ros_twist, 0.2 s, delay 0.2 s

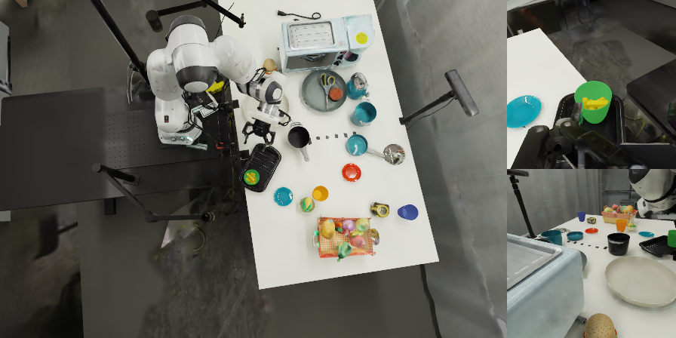R 312 -169 193, -43 -77 -47, -86 51 -6, 87. Camera 274 -485 1449, 2 17 -99, 99 -12 0

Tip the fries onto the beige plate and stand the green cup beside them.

twist: {linear: {x: -0.001, y: -0.047, z: -0.067}, angular: {x: -0.05, y: 0.07, z: 0.04}}
gripper: {position: 0.087}
